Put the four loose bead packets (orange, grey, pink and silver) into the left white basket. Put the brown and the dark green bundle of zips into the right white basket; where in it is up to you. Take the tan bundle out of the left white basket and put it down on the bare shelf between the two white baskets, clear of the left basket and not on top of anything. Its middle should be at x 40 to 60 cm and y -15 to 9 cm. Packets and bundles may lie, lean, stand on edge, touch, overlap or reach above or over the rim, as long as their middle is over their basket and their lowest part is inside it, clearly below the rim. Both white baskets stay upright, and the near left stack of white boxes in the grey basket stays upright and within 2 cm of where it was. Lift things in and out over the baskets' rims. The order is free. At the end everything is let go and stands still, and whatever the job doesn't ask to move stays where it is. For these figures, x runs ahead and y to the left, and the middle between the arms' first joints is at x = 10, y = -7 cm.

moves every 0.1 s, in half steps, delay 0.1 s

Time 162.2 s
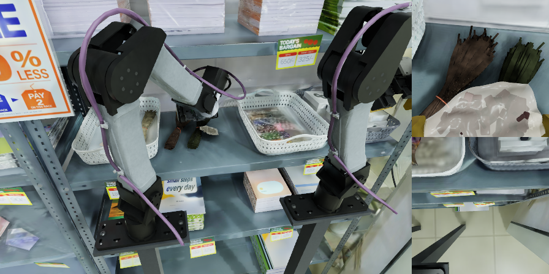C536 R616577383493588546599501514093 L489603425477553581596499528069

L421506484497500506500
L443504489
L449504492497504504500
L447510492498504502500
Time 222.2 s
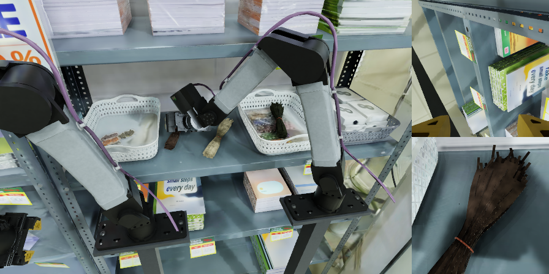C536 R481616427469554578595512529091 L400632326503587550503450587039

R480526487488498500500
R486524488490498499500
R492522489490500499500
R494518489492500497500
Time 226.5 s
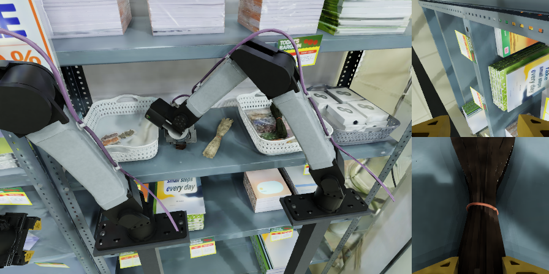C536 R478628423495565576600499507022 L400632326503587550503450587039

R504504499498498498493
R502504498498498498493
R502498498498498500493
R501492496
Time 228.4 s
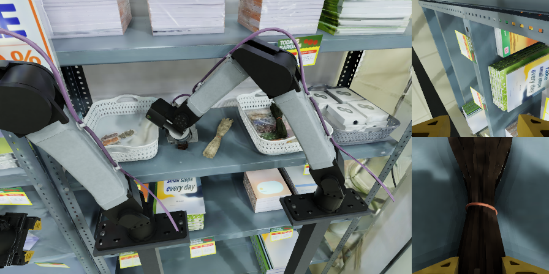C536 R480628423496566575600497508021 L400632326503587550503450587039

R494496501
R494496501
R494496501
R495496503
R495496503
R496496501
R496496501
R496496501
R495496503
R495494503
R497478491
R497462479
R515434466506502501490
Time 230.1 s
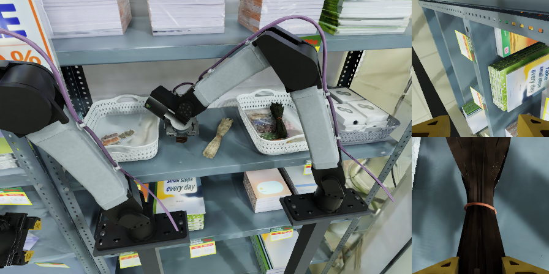C536 R479615416489565575599503512021 L400632326503587550503450587039

R606466510521510479490
R606464520521510479490
R603458530525510484490
R598456535524510485490
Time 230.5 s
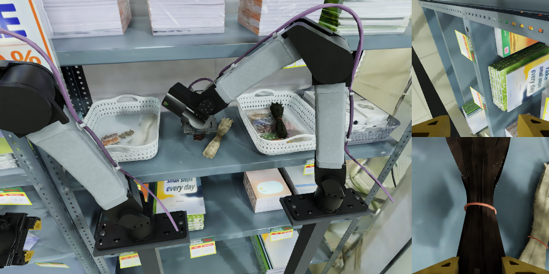C536 R495609414494562578599496510021 L400632326503587550503450587039

R594456534526508488490
R588458534524508487490
R590462534524508487490
R590464536522510489490
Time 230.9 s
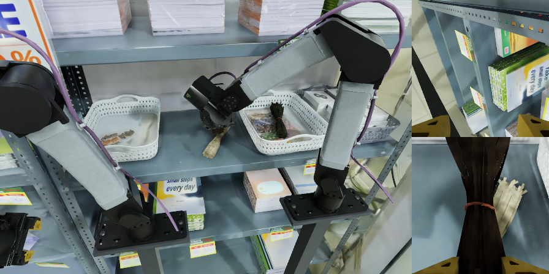C536 R508605416498557582599492508021 L400632326503587550503450587039

R588468536522510489490
R587470537520510489490
R587474537518510491490
R562480532513508492490
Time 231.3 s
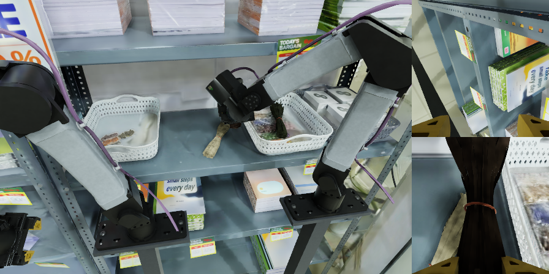C536 R522601420502553585599489505021 L400632326503587550503450587039

R558486531509506493490
R556494531505504495490
R572510535499506494490
R571518537495506495490
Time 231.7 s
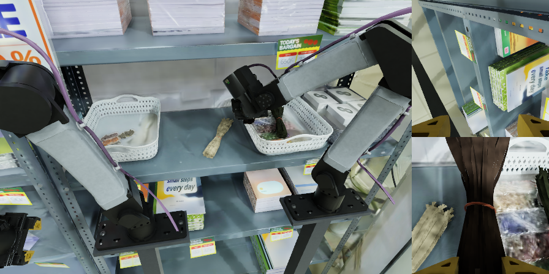C536 R536600424509550586599486498021 L400632326503587550503450587039

R562534532488502502490
R559546527483500507490
R537536520487496508490
R526534514486494512490
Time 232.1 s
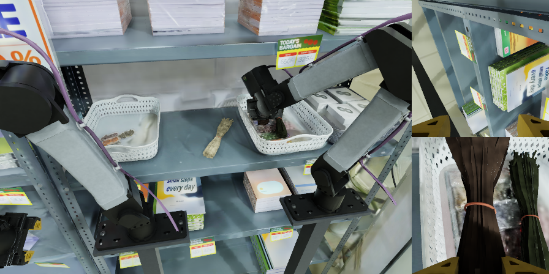C536 R549605428514557581599485493021 L400632326503587550503450587039

R517532511487490516490
R519534507487492518490
R517534505487492516490
R505528505490490515490
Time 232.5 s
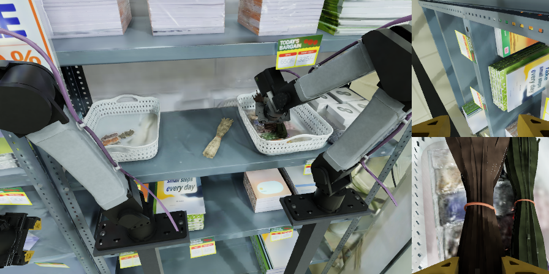C536 R554611428510565575599491494021 L400632326503587550503450587039

R503524507492490513490
R499528506494492511490
R499532506497494508490
R497530508499494506490
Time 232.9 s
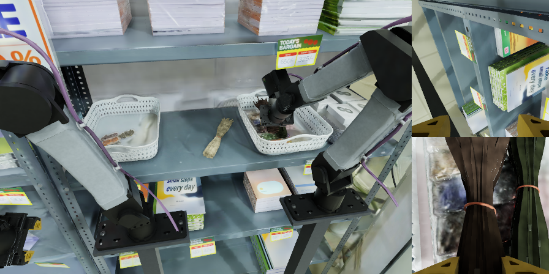C536 R556615427504571570600498497021 L400632326503587550503450587039

R496528512501496504490
R498524514
R496524514
R498524514
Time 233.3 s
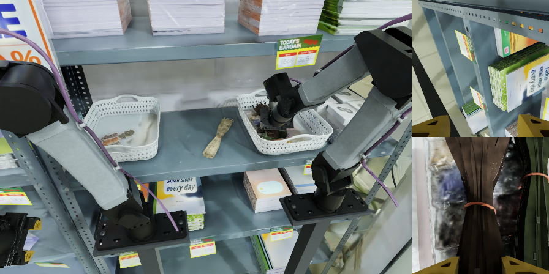C536 R556619427501572569600500498021 L400632326503587550503450587039

R498524514
R498518514
R498512514
R498508514
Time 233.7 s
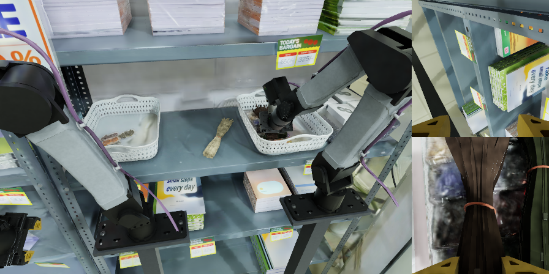C536 R556621427501572569600500498021 L400632326503587550503450587039

R500508512
R500510510
R501510508
R501508508
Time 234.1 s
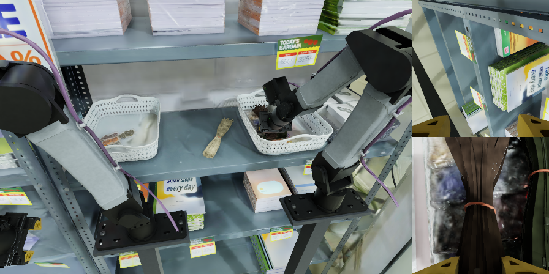C536 R556622428501572570600501498021 L400632326503587550503450587039

R499502506
hold
hold
hold
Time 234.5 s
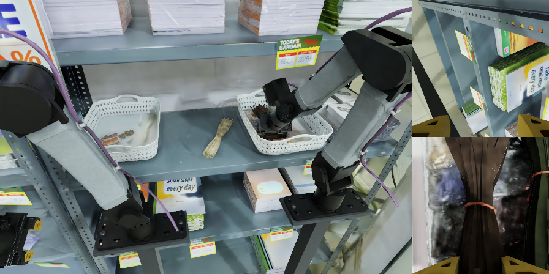C536 R556622428501571571600500499021 L400632326503587550503450587039

hold
hold
hold
R500502500500500498517
R500502500500500498517
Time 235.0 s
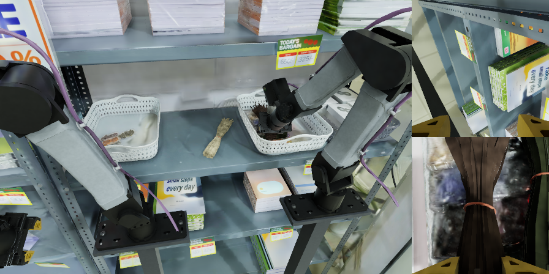C536 R556622428500571571600500499023 L400632326503587550503450587039

R500500500500500498512
hold
R503502496
R503502496
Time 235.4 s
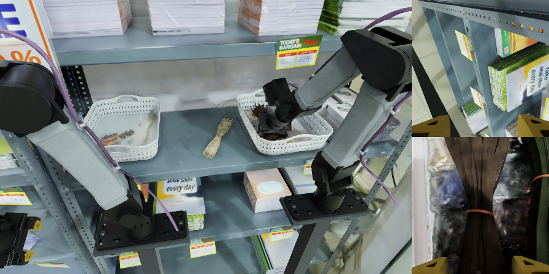C536 R556622429500570571600501499037 L400632326503587550503450587039

R503484496
R503464496
R500444498500500500500
R495424505506500503500
R486426514511500506507
R482442513513500506507
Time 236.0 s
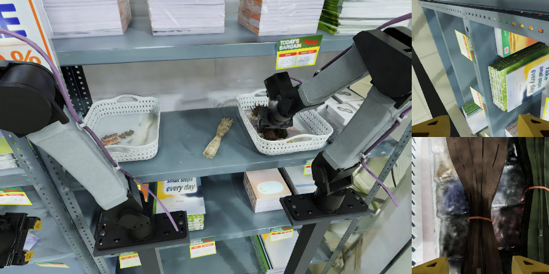C536 R556617429500569572600501499037 L400632326503587550503450587039

R472458512513500506516
R463456517517500509513
R452454523521500509519
R447450530525502512513
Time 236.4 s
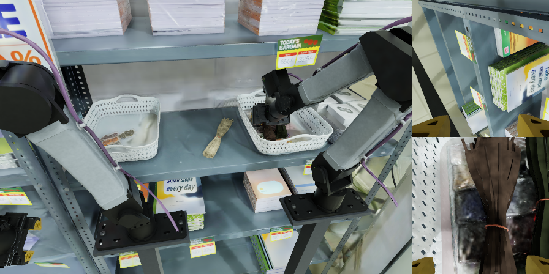C536 R552613429497567574600502503056 L400632326503587550503450587039

R429454526525498508514
R418456522526496504507
R409454513526492502500
R412450505526490502500
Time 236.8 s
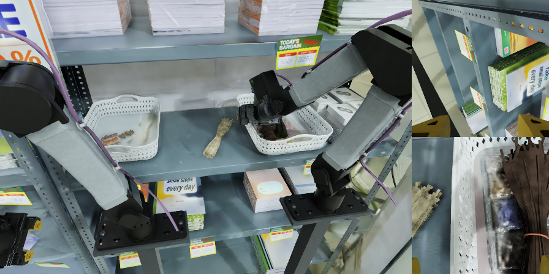C536 R540612429491561578599500511075 L400632326503587550503450587039

R415448499526490502500
R441452505520496503500
R439456501516496502500
R434458496514492502500
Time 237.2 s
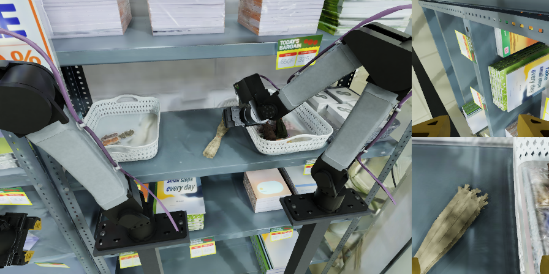C536 R529610426484556581598498521075 L400632326503587550503450587039

R418460483514486502500
R437466488510490501500
R439468491508492501500
R433470488508490501500
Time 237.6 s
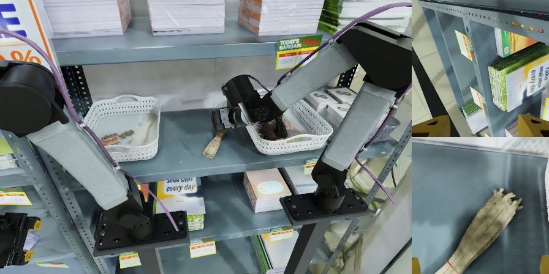C536 R518608422477554581595496530075 L400632326503587550503450587039

R416474477506486501500
R436480480504490501500
R440480483502490500500
R436480480500490498500
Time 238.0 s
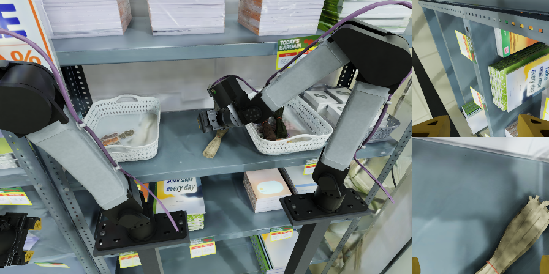C536 R506606418469553579592495539075 L400632326503587550503450587039

R421482472498486498500
R439488475499490496500
R445494474497490495500
R444498471495488493500
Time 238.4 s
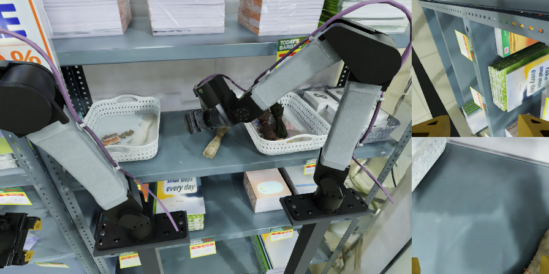C536 R495605414462552576588495547075 L400632326503587550503450587039

R424496464495484495500
R441494473495488495500
R442496471495486495500
R436498466493484495500
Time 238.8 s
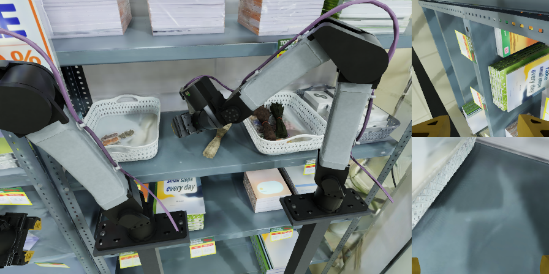C536 R486604409457553573584494553075 L400632326503587550503450587039

R418500455491478495500
R435500462493482495500
R437502462493480495500
R433504462491478493500
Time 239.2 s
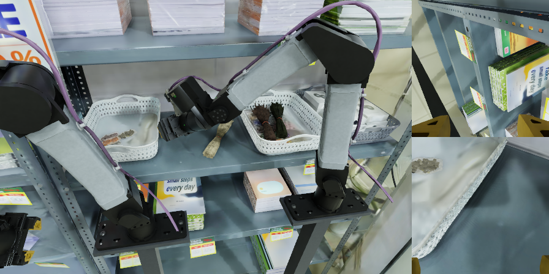C536 R476604404452555568580495560075 L400632326503587550503450587039

R416502455491474493500
R433502460493478493500
R435504460493476491500
R431508459492474489500
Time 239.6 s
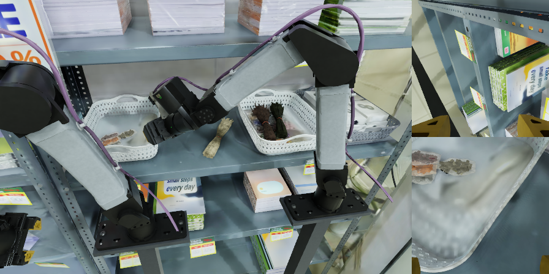C536 R465604399446556562573495568075 L400632326503587550503450587039

R414510457492470489500
R435510460493476491500
R435512462493474491500
R430516465492470489500
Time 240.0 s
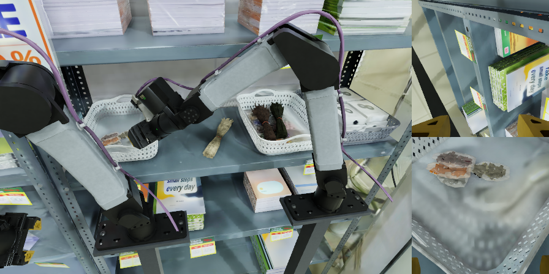C536 R454605395441559555565495576075 L400632326503587550503450587039

R410514464492466489500
R434512468493472491500
R434516466494468489500
R430518469492464489500
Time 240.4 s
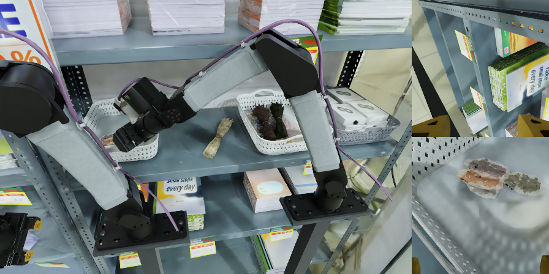C536 R443606393436561547556495583075 L400632326503587550503450587039

R413518473491460491500
R411522472489458490500
R413526473487456490500
R423524476487458492500
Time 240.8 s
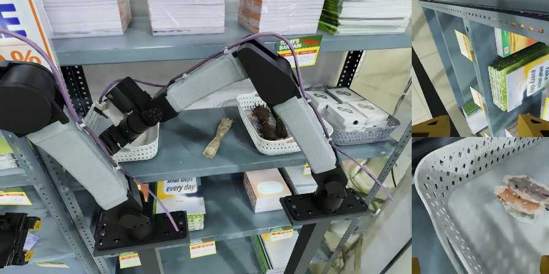C536 R429608390430562534541496591075 L400632326503587550503450587039

R430524479483458493500
R436524482479456493500
R445516488474458496500
R463514490472462496500
